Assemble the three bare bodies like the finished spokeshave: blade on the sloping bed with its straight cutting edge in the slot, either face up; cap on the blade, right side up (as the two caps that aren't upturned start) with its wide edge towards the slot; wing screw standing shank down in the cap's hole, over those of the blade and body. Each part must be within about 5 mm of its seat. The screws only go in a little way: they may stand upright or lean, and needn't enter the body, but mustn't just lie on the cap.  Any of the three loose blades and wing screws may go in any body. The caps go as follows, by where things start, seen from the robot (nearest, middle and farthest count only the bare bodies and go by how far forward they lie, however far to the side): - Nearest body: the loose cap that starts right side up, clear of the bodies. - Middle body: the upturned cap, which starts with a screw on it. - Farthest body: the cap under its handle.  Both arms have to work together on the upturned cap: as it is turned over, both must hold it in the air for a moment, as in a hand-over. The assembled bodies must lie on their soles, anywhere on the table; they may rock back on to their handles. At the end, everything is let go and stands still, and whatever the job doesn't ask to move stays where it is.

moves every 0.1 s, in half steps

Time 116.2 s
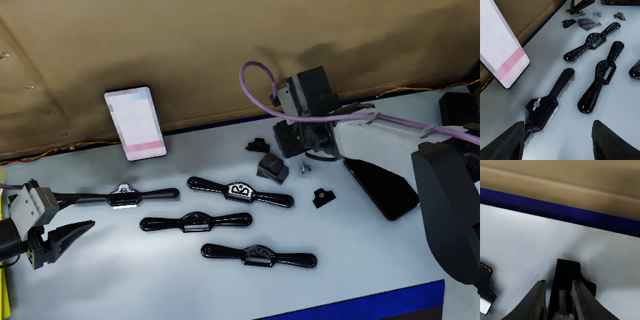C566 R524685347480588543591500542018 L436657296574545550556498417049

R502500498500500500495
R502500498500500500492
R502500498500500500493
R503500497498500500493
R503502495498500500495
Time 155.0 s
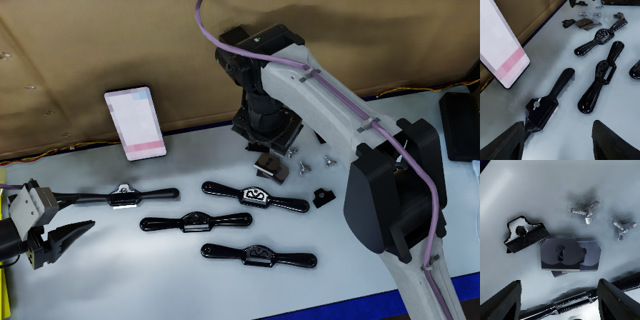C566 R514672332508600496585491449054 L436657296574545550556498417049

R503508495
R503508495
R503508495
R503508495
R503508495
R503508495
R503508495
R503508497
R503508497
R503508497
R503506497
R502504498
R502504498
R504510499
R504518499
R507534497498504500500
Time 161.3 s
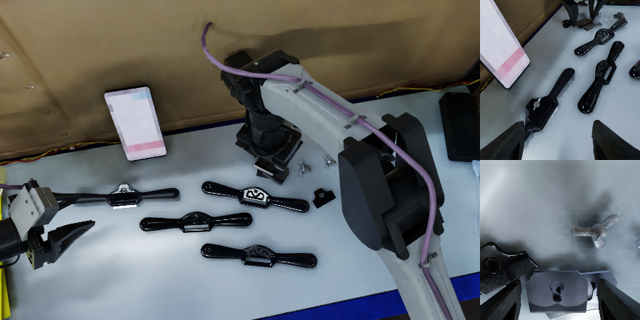C566 R516685330509599493584489446054 L436657296574545550556498417049

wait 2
R498496502
R498492502
R500492502500500500495
R500492502500500500495
R498492502500500500491
R498492502500500500491
R500492502500500500491
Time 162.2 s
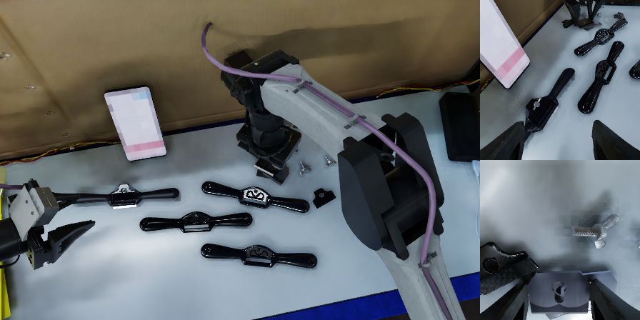C566 R516685330509599493583489446043 L436657296574545550556498417049

R500492502502500500491
R498492502502500500495
R500492502502500500495
R500492502502500500495
R500492502502500500506
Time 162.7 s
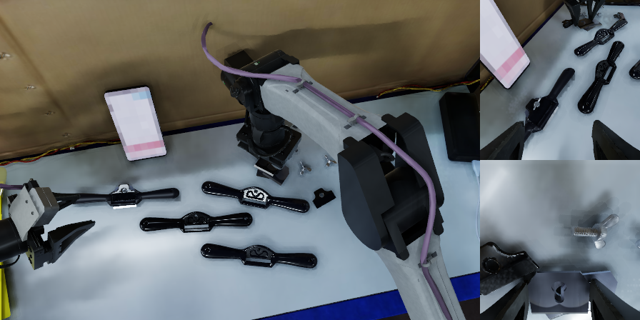C566 R516685330509599493583489446043 L436657296574545550556498417049

R498492502
R500492502
R500492502
R500492502
R500492502
R500492502
R500492502
R500492502
R500492502
R500492502
R500492502
R500492502
R500492502
R500492502
R500492502
R500494502
R500494502
R500494502
R500492502
R500492502
R500494502
R500492502
R502494502
R502484502
R500474502
R500448502
R499422504
R496410499508496502500
R494414490515492499500
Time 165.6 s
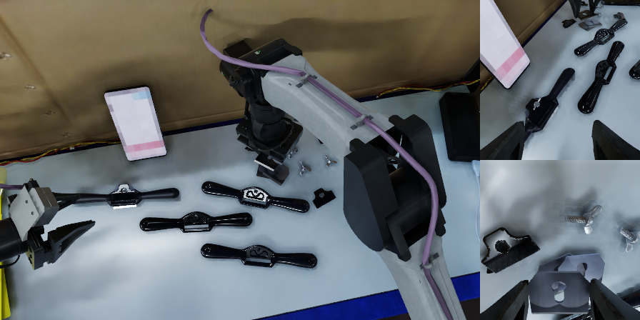C566 R516678330509599494583489446043 L436657296574545550556498417049

R491434477524484495500
R485458466530478492500
R477484466539474490500
R472492478547472492500
R469492491552472495500
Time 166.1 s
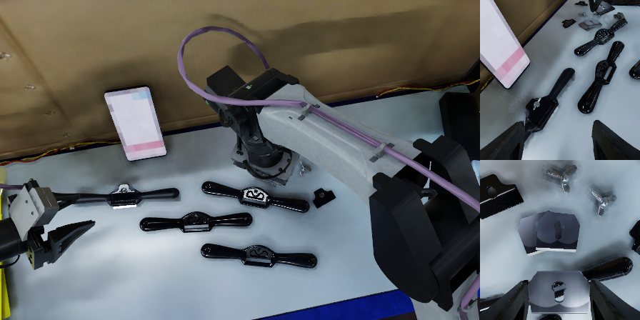C566 R514672319516598511590490457043 L436657296574545550556498417049

R467488499556472496500
R467484503556472498500
R466482507552474497500
R471482512545478500500
R474482517539482498500
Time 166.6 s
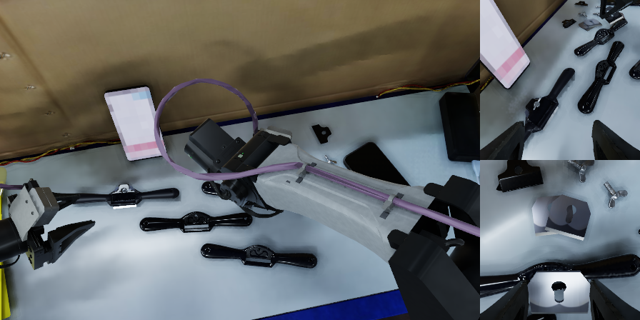C566 R511672313515592536595496470043 L436657296574545550556498417049

R478482516535486499500
R479482512531486499500
R480482508529486498500
R482482508525488499500
R482482508523490499500
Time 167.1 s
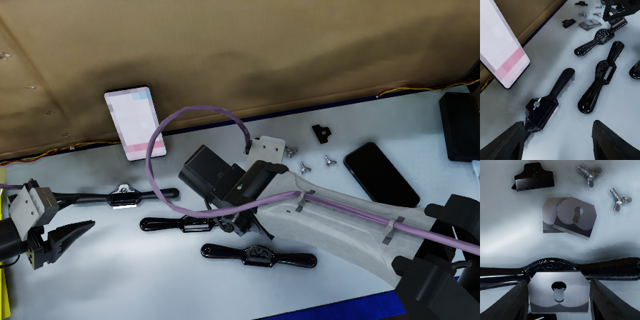C566 R509672312514587547597497477043 L436657296574545550556498417049

R484482509523490499500
R486484509518492500500
R490484510516494501500
R489484514512496501500
R491484514510496500500
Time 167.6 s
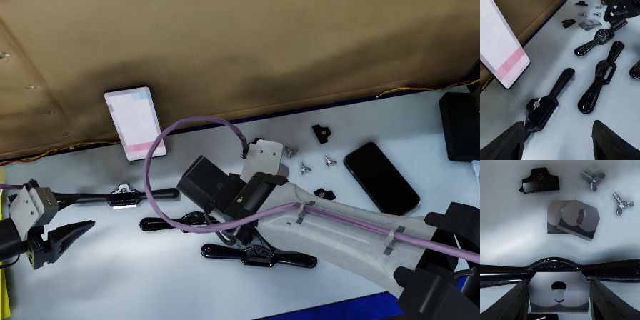C566 R509671311513584553598497479043 L436657296574545550556498417049

R491486512510496500500
R489486512508496502500
R489488512508496502500
R492488510508496502500
R492488510508496502500
R492488510508496502500
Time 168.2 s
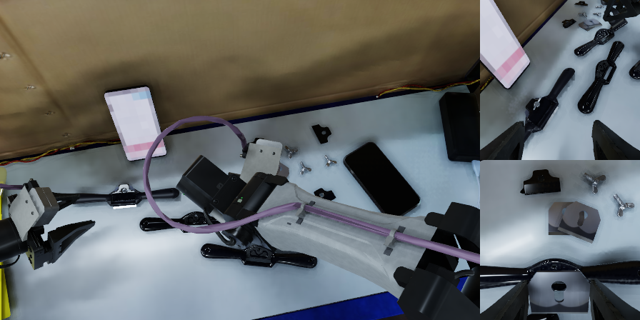C566 R508671311513583554598498480043 L436657296574545550556498417049

R492488510508496502500
R492488510508496502500
R492488510508498500500
R492488508506498499500
R492488508506498499500
R492488508506498501500
R492488510506498501500
R492488510508498502500
R492488510508498502500
R492488510506498501500
R492488510506498501500
R492488510508498502500
R492488510508498502500
R492488510506498501500
R492488510506498501500
R492488510508498502500
R492488510508498502500
R492488510506498501500
R492488510506498501500
R492488510508498502500
R492490510511500498500
R494494511515500495500
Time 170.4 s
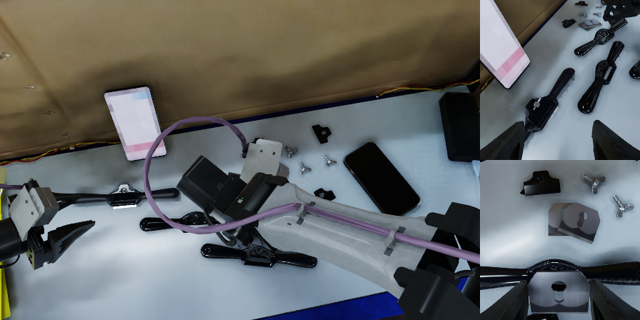C566 R508671312514583555598497480043 L436657296574545550556498417049

R497504516526506485500
R498516518535510479500
R504528519540516474500
R506532520538516474500
R506520522537516479500
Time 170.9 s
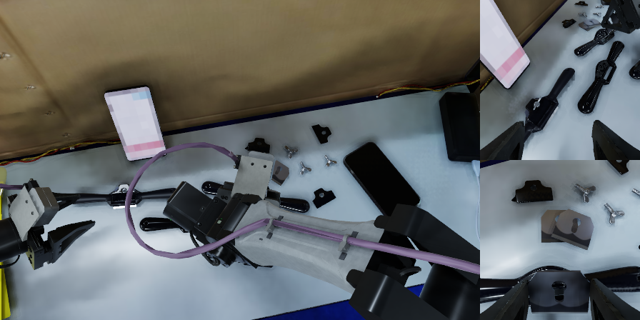C566 R509675312527571565596487475043 L436657296574545550556498417049

R501508525532512486500
R494504525526508493500
R491506523522506494500
R490508518517504496500
R488510516513504497500
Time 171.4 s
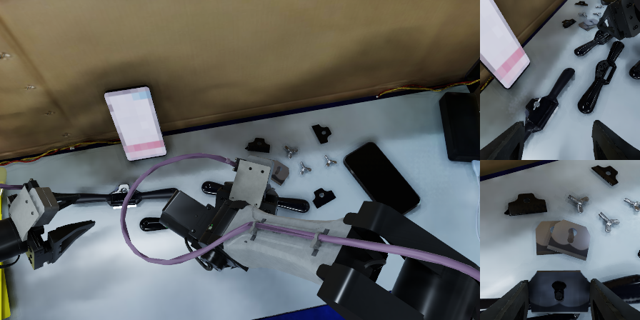C566 R510676314533563571594486469043 L436657296574545550556498417049

R489510514511502498500
R489508512508502500500
R492508510509500498500
R492506510507500497500
R492508508507500497500
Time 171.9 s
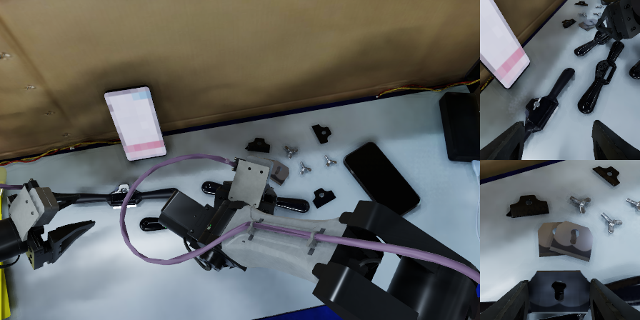C566 R510676314532562571594487469043 L436657296574545550556498417049

R494508509507500497500
R494508509507500497500
R494508509507500497500
R494508507505500495500
R496508507505500495500
R496508507505500495500
R496508507505500495500
R496508507505500495500
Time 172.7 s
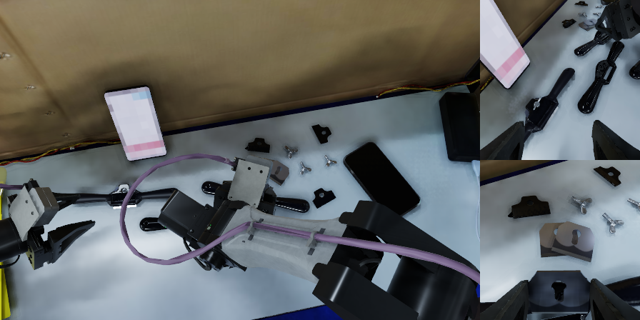C566 R509677315532562572594487468043 L436657296574545550556498417049

R496508507505500495500
R494506507
R493500505
R493496505
R495496503
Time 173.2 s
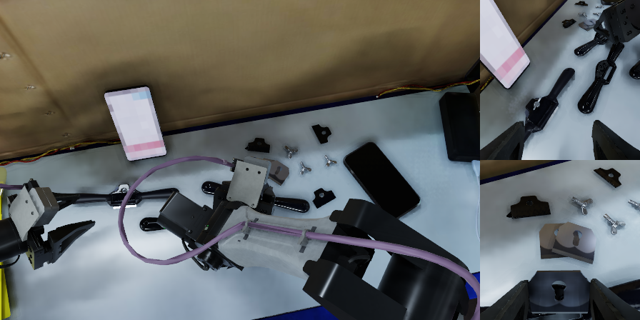C566 R509678315534560573594486468043 L436657296574545550556498417049

R496498501
R496498501
R496498501
R496498501
R496498501
R496498501
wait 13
R500502500
R500504500
R500506500
R498508500
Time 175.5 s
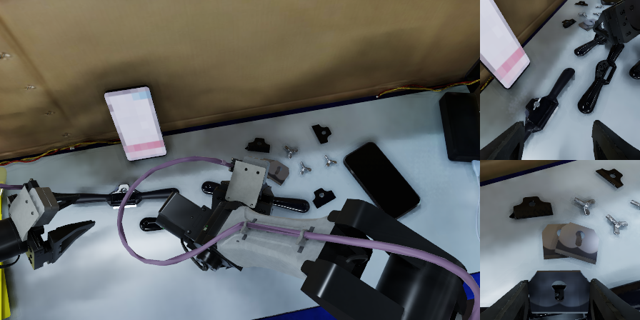C566 R509678315533559573594486468043 L436657296574545550556498417049

R494506501
R490504500
R492502500
R496502499
R500500498
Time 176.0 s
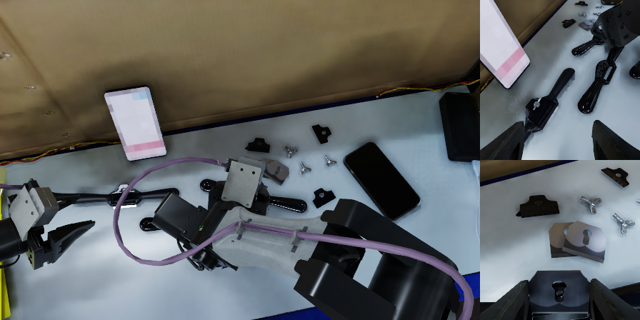C566 R507678316533559574594487469043 L436657296574545550556498417049

hold
R500502498500498502500
R500502498501496504500
R502504498502488511500
R504506499502480517500
R502502498497476522500
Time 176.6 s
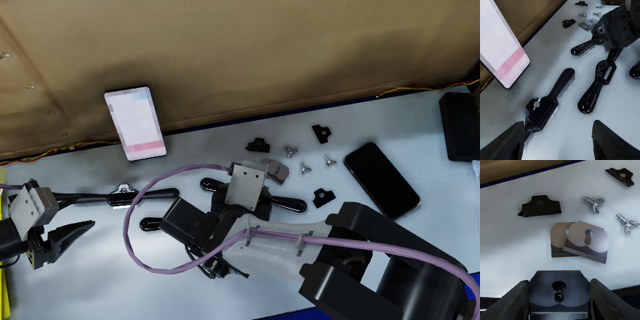C566 R508679316527557577596491473043 L436657296574545550556498417049

R494504499489474524500
R489506502483480521500
R490508500478486516500
R493506496481490512500
R493506494484492509500
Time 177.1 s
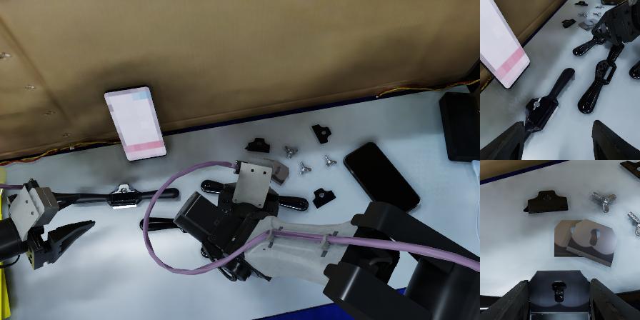C566 R508680316518562576598496480043 L436657296574545550556498417049

R495506493486494507500
R495506493488494508500
R495506493488494508500
R495506493488494508500
R495506493488494508500
R495506493488494508500
R496506491490494506500
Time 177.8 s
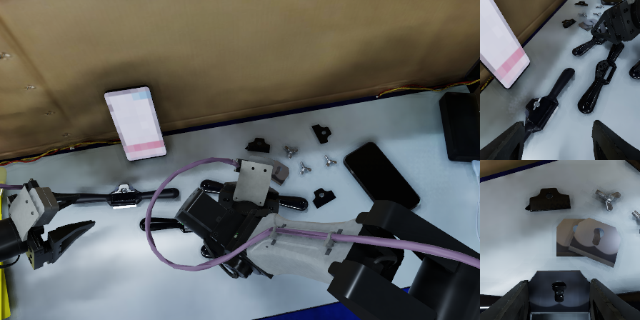C566 R507680317516565574598498481043 L436657296574545550556498417049

R498504491493496505500
R498504491496498501500
R499502494
R501502494
R501502494
R501502494
R501502494
R501502494
R501502494
R503502497
R503502497
R503502497
R503500497
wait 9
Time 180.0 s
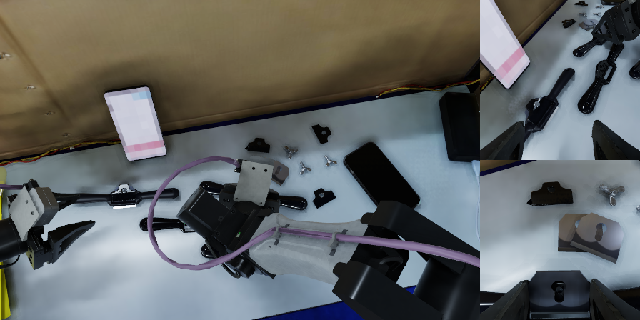C566 R507681316514567573598499482043 L436657296574545550556498417049

hold
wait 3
R500500500500500500515
R500500500500500500515
R500500502500500500510
R495496505
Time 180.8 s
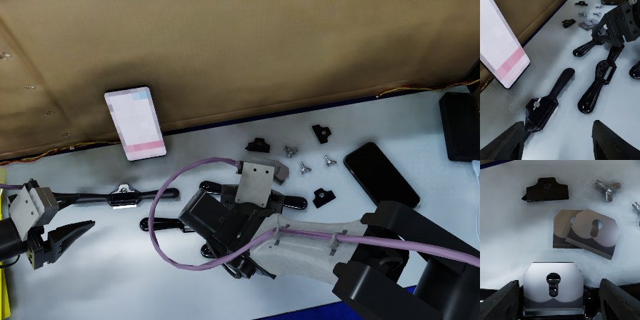C566 R508681315515568572598497482057 L436657296574545550556498417049

R495496505
R495496505
R495492503
R493486503
R492474498
R493462494499500504500
R487442485490500506500
R480430477482502508500
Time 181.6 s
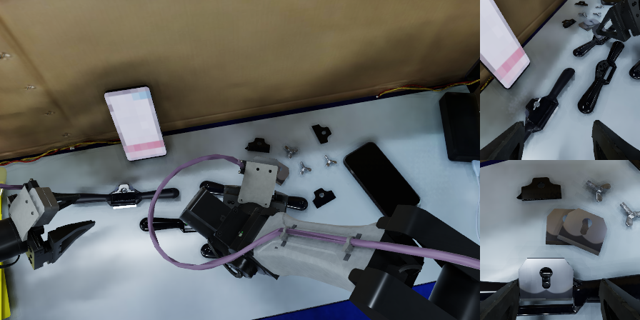C566 R509678313516571569598496482057 L436657296574545550556498417049

R478436479481502510500
R480450481482502508500
R491476484487500503500
R492488490492500500500
R490490498
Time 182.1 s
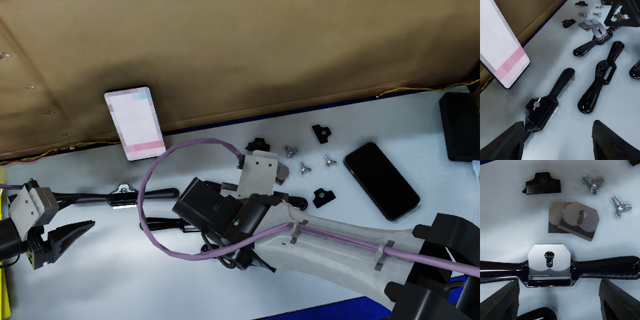C566 R508672309515578561598496482057 L436657296574545550556498417049

R485484505
R482482508505500507500
R479482512507500508500
R477480511507500508500
R479480512507500508500
R479480512507500508500
R479480512507500508500
R479480512507500508500
R479480512507500508500
R477480513507500508500
R477480511507500508500
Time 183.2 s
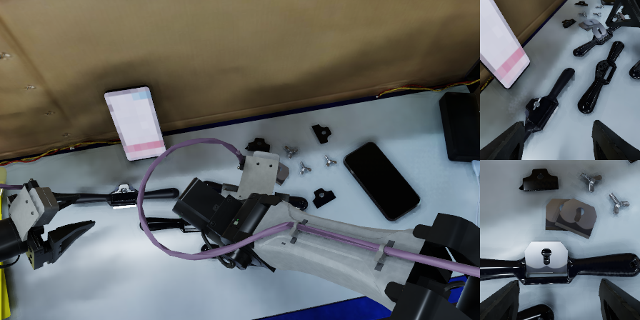C566 R509672309516578560598495482057 L436657296574545550556498417049

R481482510507500508500
R486488509505500505500
R486488509505500505500
R486488509505500505500
R486488507505500505500
R486488507505500505500
R486488507505500505500
R488488508505500505500
R488488510505500505500
R488490508505500505500
R490490508
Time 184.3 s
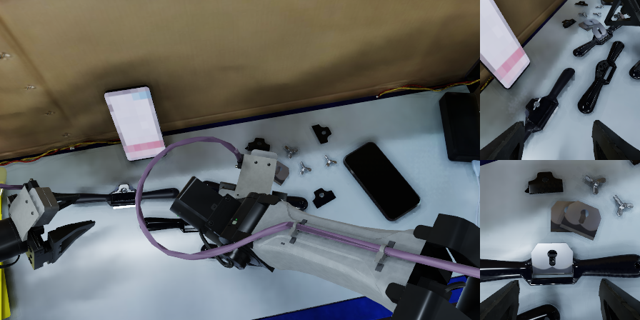C566 R507671309515578561598496481057 L436657296574545550556498417049

R490490506
R492490507
R492490507
R496492509499502506500
R499492514494506507500
R507494524483512513500
R519496535474518517500
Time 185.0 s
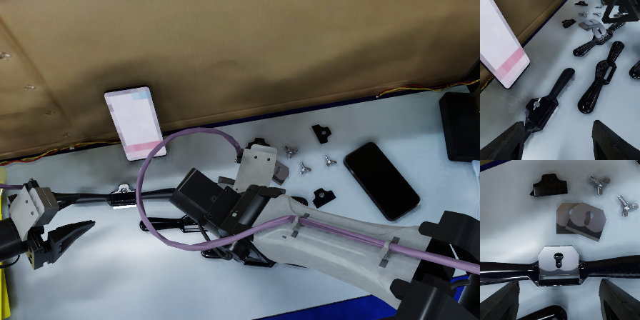C566 R506670310512580559598499480057 L436657296574545550556498417049

R531504537463524519500
R534514532455524519500
R532524523451522520500
R531536517447522517500
R532540511445520517500
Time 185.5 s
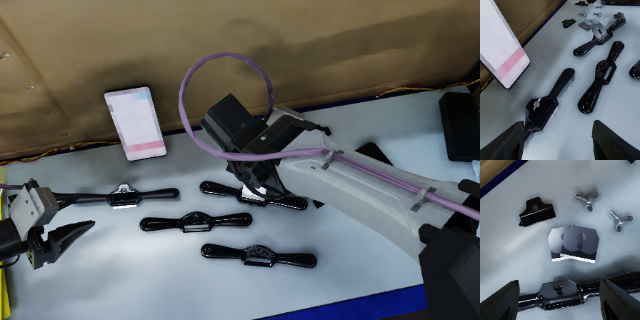C566 R512667322507592538591510461057 L436657296574545550556498417049

R529538508448518515500
R523534499456514513500
R518530494461512510500
R514530491465508509500
R513528495468508507500
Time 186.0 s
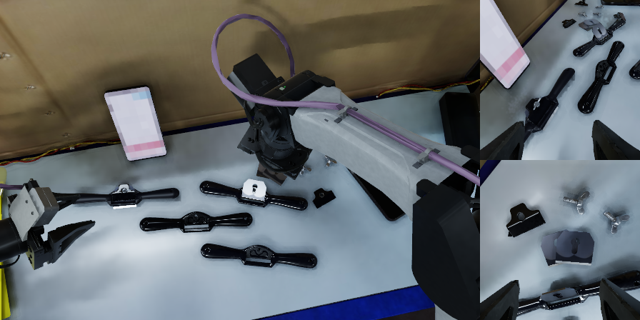C566 R515669325500598520586510451057 L436657296574545550556498417049

R515528497470508506500
R515528497474508505500
R515528495474508505500
R515528495474506505500
R513526495479506502500
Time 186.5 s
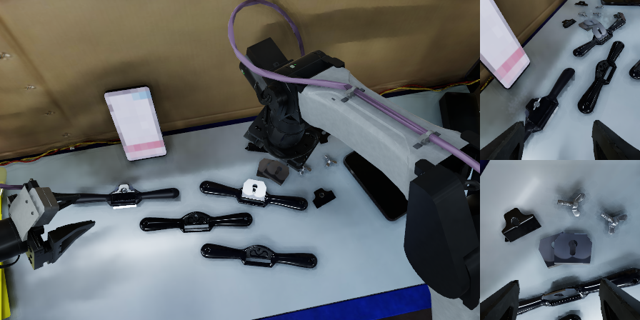C566 R517669327495599509583509445057 L436657296574545550556498417049

R510526492484502501500
R507526487486500499500
R505526489488500497500
R506526493490500498500
R506526493490500498500
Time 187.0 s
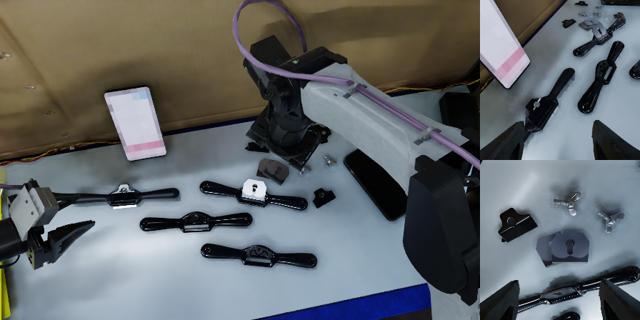C566 R518669327494600506582508444057 L436657296574545550556498417049

R505526495490500498500
R505524495490500498500
R505524495491500496500
R505526495491500496500
R508526493491500496500
R508528493491500496500
R508526493493500496500
R508526493493500496500
R508526493493500496500
R508526493493500496500
R508526493493500496500
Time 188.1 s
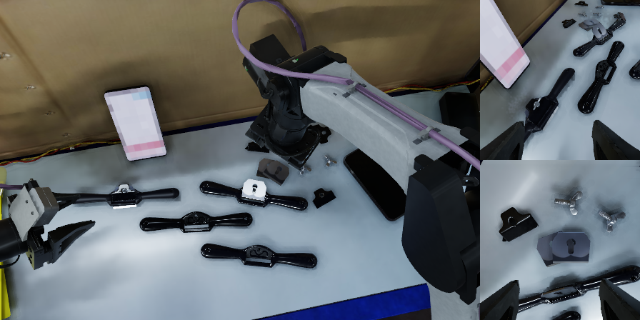C566 R518669327494600506582508444057 L436657296574545550556498417049

R508526493493500496500
R506522493492500498500
R505512495
R503504497
hold
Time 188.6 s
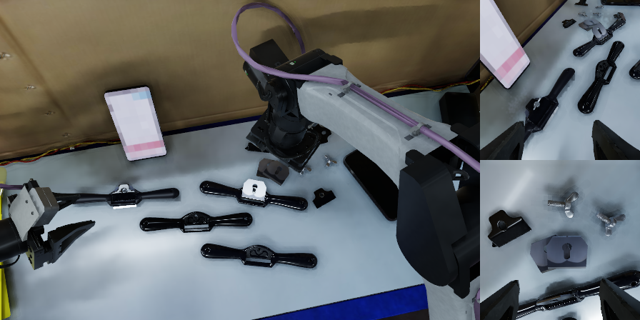C566 R518672327495600503582506443057 L436657296574545550556498417049

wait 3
R503508497
R505514497
R507532497
R506542499
R503546503
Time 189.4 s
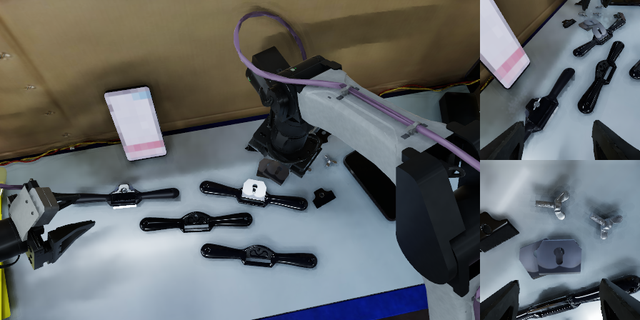C566 R520677325496600501582504442057 L436657296574545550556498417049

R500540508
R495530511506498501500
R495524511506496501500
R496518507
R498518508
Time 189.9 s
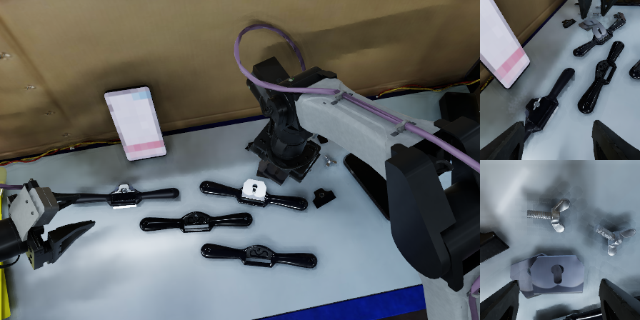C566 R520682325496600501582504443057 L436657296574545550556498417049

R499520506
R499520506
R499516504
R499514504
R499508504
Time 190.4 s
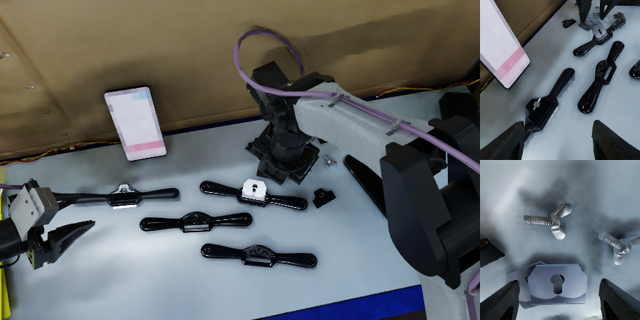C566 R520684325496600501582504443057 L436657296574545550556498417049

R499506504
R499506504
R499506504
R500506502
R500504502
R500504502
R500504502
R500504502
R500504502
R500504502
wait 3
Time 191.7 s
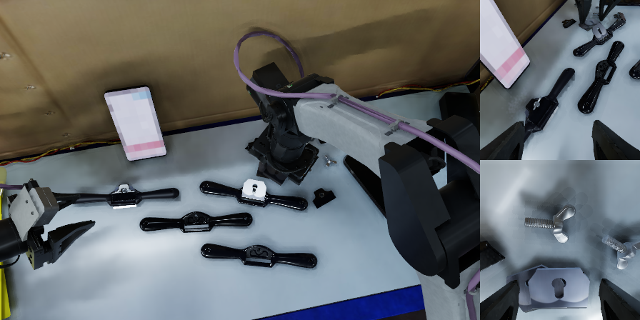C566 R520685326495600502582505443057 L436657296574545550556498417049

hold
hold
hold
hold
hold
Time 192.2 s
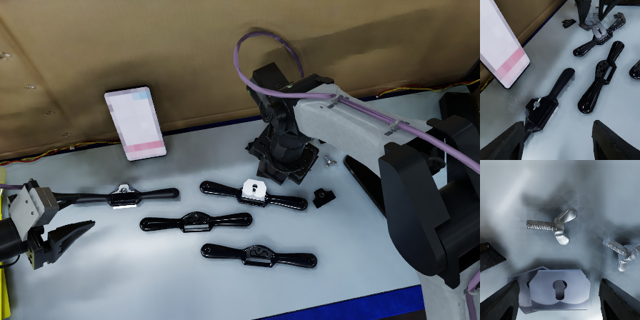C566 R520685326496600503582505444057 L436657296574545550556498417049

hold
hold
hold
hold
hold
hold
R500502500
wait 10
R500500500500502502495
R500500500500502502495
R500500500500500502491
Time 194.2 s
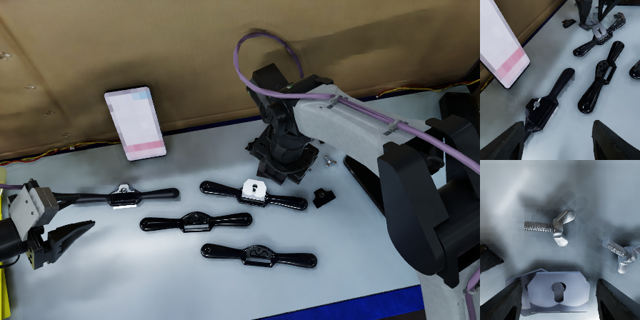C566 R520686326496600502582505444053 L436657296574545550556498417049

R498500500500500502491
R498500500500500500491
R498498498500500500491
R500500498500500500491
R500498498500500500495
